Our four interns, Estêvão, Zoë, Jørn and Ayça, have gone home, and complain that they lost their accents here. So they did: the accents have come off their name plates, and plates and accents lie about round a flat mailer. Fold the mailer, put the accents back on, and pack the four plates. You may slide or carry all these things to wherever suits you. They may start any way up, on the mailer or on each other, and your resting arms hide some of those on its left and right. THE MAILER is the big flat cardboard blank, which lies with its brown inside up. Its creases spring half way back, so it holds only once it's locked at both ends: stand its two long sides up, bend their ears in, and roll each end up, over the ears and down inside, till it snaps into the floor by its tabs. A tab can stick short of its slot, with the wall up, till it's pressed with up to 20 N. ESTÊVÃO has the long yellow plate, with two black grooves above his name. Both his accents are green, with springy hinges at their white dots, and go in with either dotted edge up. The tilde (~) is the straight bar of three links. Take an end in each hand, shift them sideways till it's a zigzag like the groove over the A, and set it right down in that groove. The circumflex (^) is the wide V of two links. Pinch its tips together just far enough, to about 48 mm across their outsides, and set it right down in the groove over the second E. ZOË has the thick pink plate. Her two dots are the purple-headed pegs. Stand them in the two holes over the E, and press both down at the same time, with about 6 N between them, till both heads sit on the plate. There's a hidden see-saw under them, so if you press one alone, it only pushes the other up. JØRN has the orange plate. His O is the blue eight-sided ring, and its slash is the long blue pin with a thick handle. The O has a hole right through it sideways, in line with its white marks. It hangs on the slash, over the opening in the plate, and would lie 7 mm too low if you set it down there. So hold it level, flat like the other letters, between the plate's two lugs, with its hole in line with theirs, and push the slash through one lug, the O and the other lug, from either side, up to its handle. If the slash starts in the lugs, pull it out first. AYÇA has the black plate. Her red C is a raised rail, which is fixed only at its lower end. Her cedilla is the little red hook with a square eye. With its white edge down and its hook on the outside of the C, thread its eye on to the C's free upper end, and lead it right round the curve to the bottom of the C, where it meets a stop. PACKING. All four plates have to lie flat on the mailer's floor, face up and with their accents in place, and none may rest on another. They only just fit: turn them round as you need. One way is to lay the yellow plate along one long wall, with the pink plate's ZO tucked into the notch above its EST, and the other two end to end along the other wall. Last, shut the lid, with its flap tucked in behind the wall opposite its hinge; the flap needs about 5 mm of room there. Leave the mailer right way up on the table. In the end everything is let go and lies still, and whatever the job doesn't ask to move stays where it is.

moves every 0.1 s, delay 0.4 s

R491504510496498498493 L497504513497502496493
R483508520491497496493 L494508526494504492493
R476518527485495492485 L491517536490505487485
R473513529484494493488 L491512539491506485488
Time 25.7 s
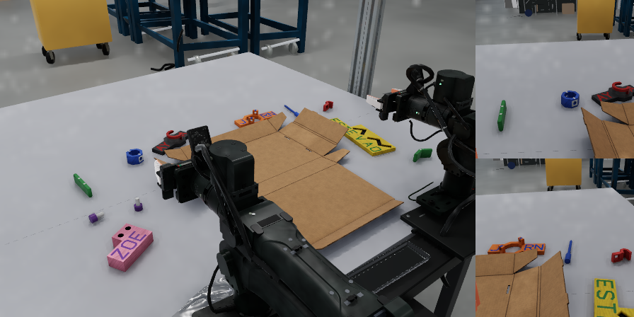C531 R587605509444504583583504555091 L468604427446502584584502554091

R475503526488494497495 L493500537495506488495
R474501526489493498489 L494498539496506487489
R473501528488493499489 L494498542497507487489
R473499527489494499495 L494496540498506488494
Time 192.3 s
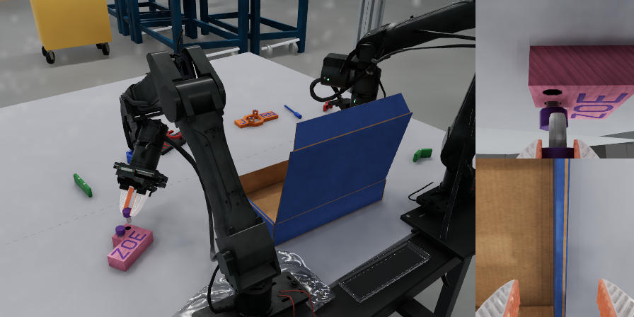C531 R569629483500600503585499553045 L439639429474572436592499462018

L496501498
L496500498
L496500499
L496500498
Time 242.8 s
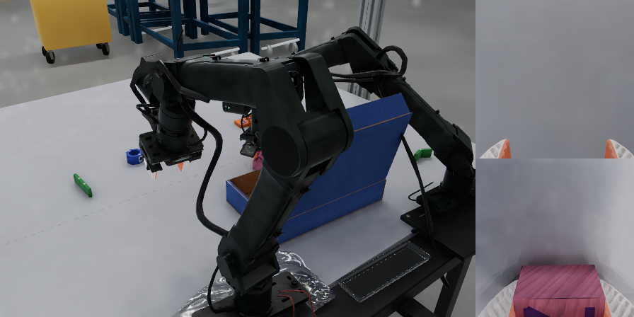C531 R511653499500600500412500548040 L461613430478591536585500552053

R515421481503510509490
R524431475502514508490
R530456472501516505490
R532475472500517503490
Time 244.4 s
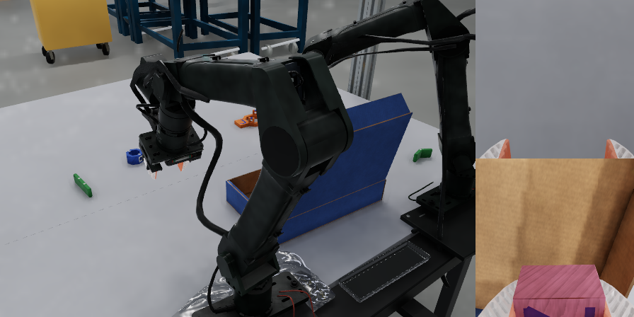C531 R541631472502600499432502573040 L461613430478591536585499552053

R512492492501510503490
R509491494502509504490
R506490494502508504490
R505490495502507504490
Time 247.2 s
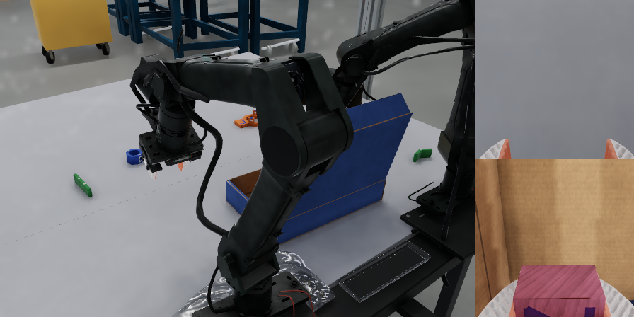C531 R554629461499600499448500585040 L461613430478591536585499552053

R500505500
R500511500
R501516501501500499490
R502520501
R502523501501501497490
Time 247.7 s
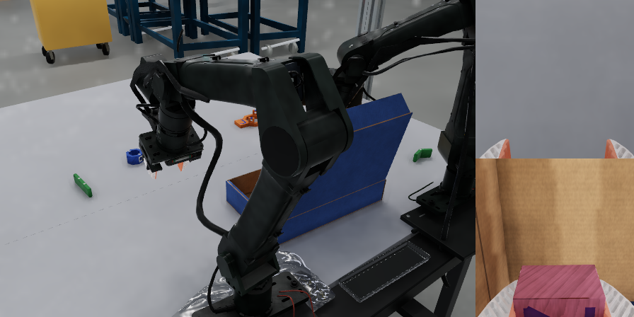C531 R553629461499600499448500585040 L461613430478591536585499552053

R503525501501501496490
R504527501501500495490
R504527501501500495490
R504527501501500496490
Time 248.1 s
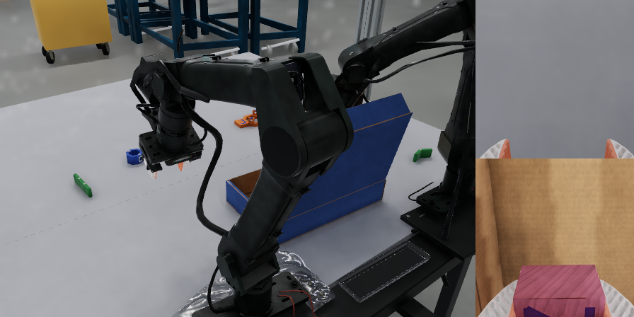C531 R553634461496600499448498585040 L461613430478591536585499552053

R504526501501500496490
R505524501501500496490
R505520501501500496490
R505517501501500496490
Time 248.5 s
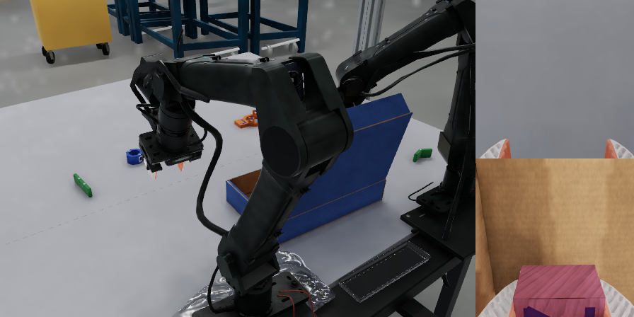C531 R553642461497600500448499586040 L461613430478591536585499552053

R504516501501500496490
R503516500501500496490
R504513500501500496490
R504513500501500496490
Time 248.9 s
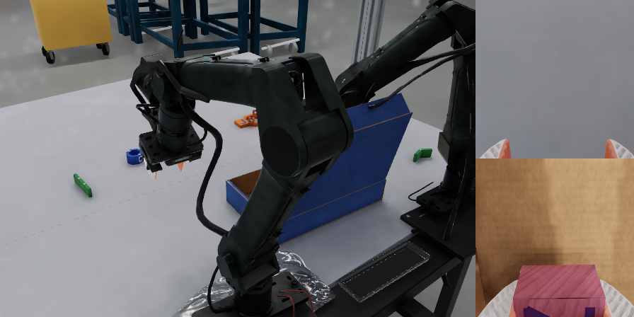C531 R553646461497600500448499586040 L461613430478591536585499552053

R504513500501500497490
R504513500501500496490
R505511500501499496490
R504510500501499497490
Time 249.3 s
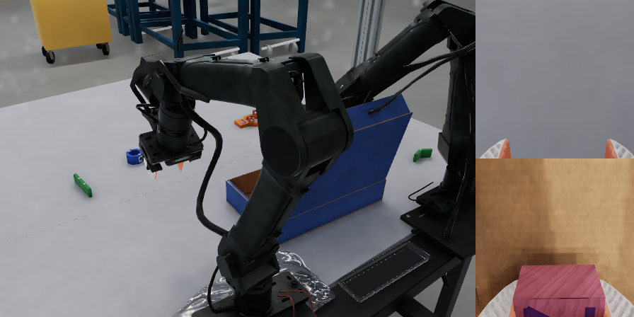C531 R553649461498600500449499586040 L461613430478591536585499552053

R503508500501499497490
R504507500501499497490
R504507500501499497490
R504507500501499497490
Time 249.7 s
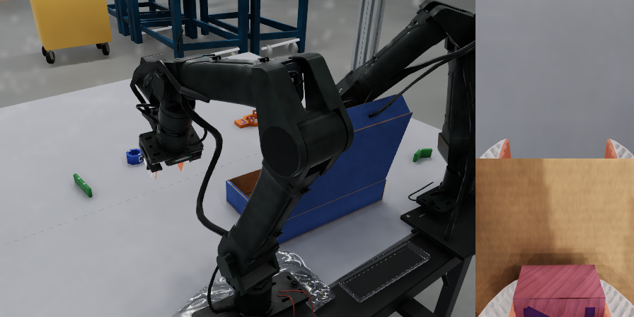C531 R553651461498600500449499586040 L461613430478591536585499552053

R503506500501499497490
R503506500501499497490
R503506500501499497490
R503506500501499497490
R503506500501499497490
R503506500501499497490
R502505500
R501503500
hold
R500501500500500499514 L512505507499500498492
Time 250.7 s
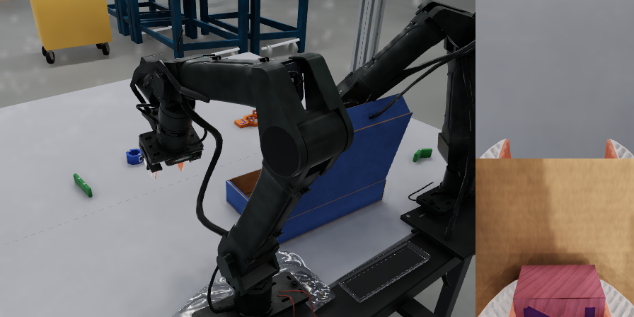C531 R554652461499600500449499586040 L461613430478591536585499552053

R500501500500500499512 L524510515498501497492
R500501500500500499508 L525511514497500496492
L526516514496498496484
L528520515494497496484
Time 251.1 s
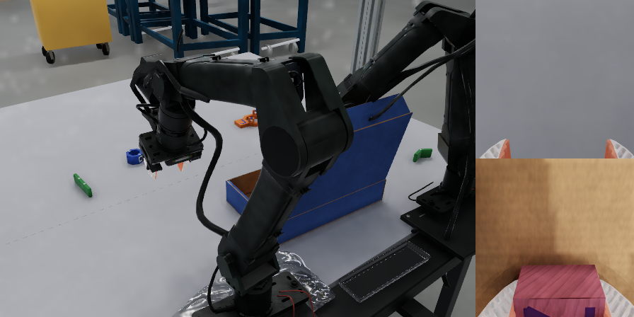C531 R554653461500600501449500586043 L461613430478591537585499552050

L530521515494497496492
R492491499500500503500 L530523514493496496484
R486483500500500505500 L531523515493495497484
R482478500500500507500 L529522514493495498492
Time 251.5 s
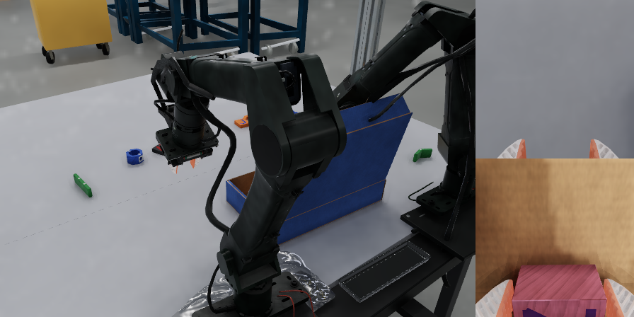C531 R554653462501600501449500586051 L471615437484591537587496549030

R486475501500500507500 L529521515494495499492
R491473500500500506500 L529518517495495500494
R493474500500500505500 L528516518496496500500
R492475503500500505500 L528516518496496501496
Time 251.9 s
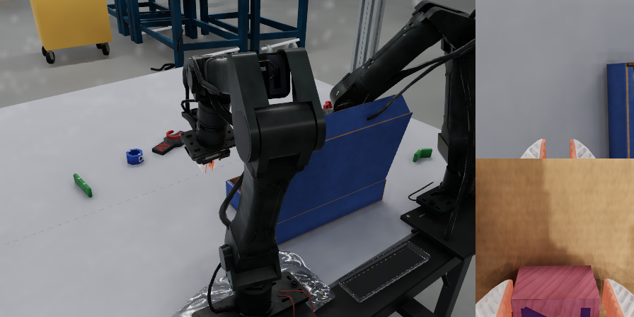C531 R553652462500600501448499586051 L481620443488594532587494549014

R494476505500500505500 L530517519496496502500
R494477507500500505500 L528517518496496502500
R494479513500500506492 L528519518497496503500
R495480519500500505492 L528521518497496503500
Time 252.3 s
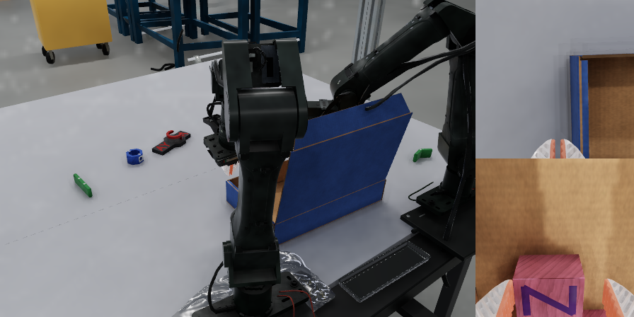C531 R552646462499600501448499586051 L492625448490596527587494550002

R496484518500500505491 L520517513498497503500
R496487521500499504484 L508511506498497503500
R499489525500498503486 L500505502499497503500
R500490529500498503484 L499503501499499503500
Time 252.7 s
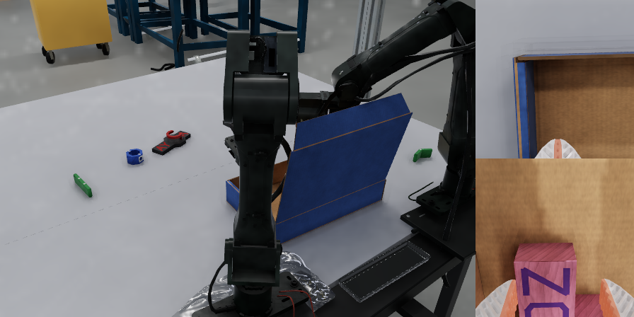C531 R552642463498600501449498586046 L503630455490597524586496550000

R501492527500498503487 L499505499499500503500
R500492520500498503493 L500506499499500503500
R499493518500498502492 L500506499498500503500
R499493516500498502493 L500506498498500503500
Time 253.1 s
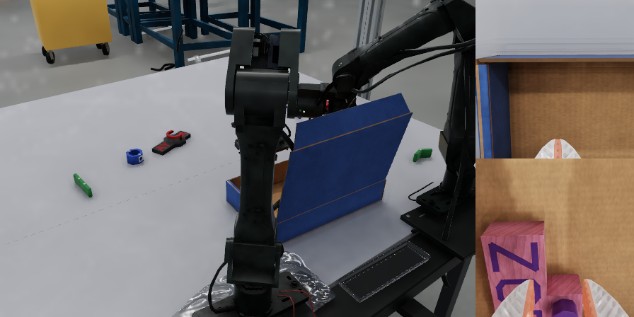C531 R552640471498600501450498587022 L506632458490597524585496553000

R499494516 L500506498498501503500
R500496512 L500506498498501503500
R500497511 L500506498498501503500
R501498511499499501500 L500506498498501503500
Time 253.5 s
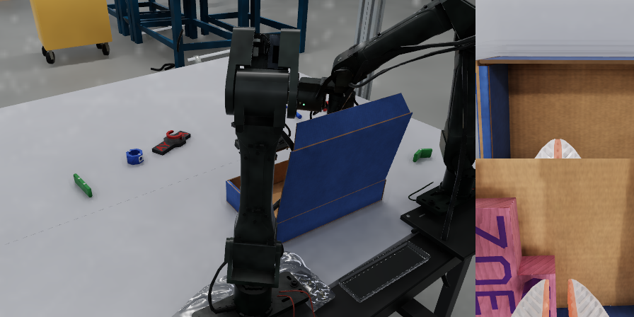C531 R553640476498600502450498586010 L506632458490597524585496553000

R501498511 L500506498498501503500
R501499509499499500495 L500506498498501503500
R501500507499499499495 L500505498498501503500
R501499506 L499504499
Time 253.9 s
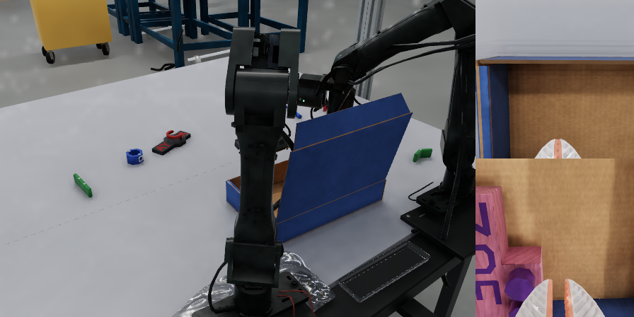C531 R554639479498600502449497586008 L506632458490597524585496553000

R500498506 L499502499
R499497505
R498497505
R498497505
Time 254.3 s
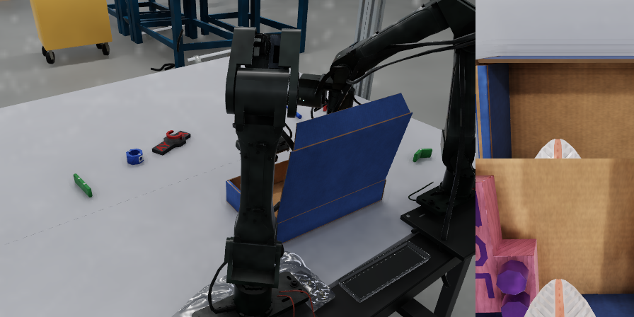C531 R555640480500600501449499586000 L506633458488597523585499552000

R498497505
R499497505
R499497505
R499498503
R499498503
R499498503
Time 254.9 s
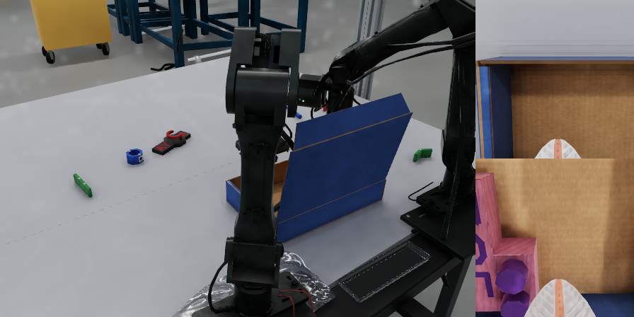C531 R555640481500600501449499586000 L506633458487597523585499553000

R499498503
R499498502
R499498502
R499498502
R499498502
R499498501
R498498501
R499498501
R499498501
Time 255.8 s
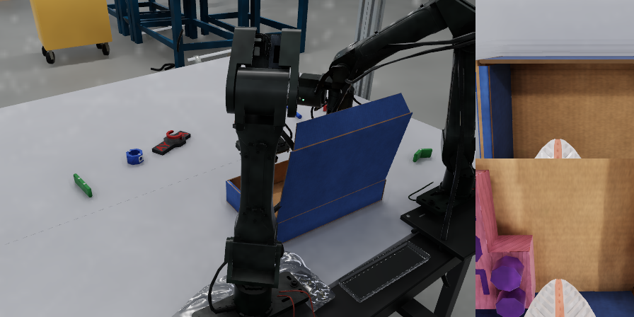C531 R555640482500600501449499586000 L506634458487597522585499552000

R499498501
R499498501
R499498501
R499498501
R499503501 L500503500
R500508500 L500505500
R501512499 L500511500
R503516498 L500516500
R507519496 L499522496
R508520496 L499526493
R508519496498499498500 L499527493
R508519496 L499526493
R508519495 L499525493
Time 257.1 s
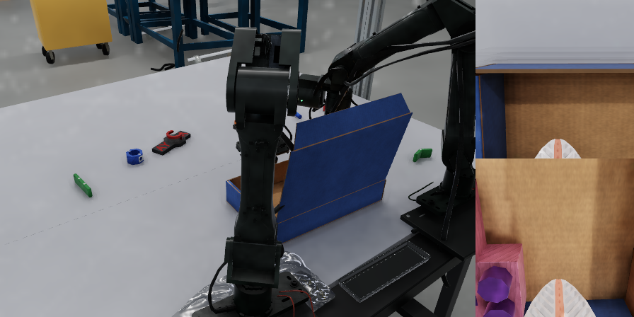C531 R553643482498600502449497586000 L506636459487596524585498552000

R508518495 L499523493
R508515495 L498518493
R507511496 L498516493
R507508496 L499514494
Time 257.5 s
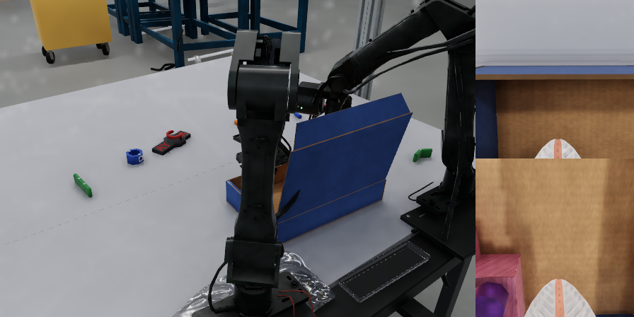C531 R553646482498600502448497585000 L506643459487596524585498552000

R507507496 L499515494
R507506496 L498512493
R507506496 L498512493
R507506496 L499512494
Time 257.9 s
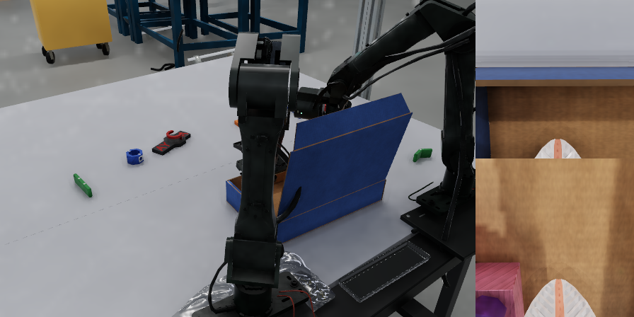C531 R554649482499600502448498585000 L506647459487596524585499552000

R507506496 L499512494
R506506496 L498511493
R504504497 L498508493
R502503498 L498507493
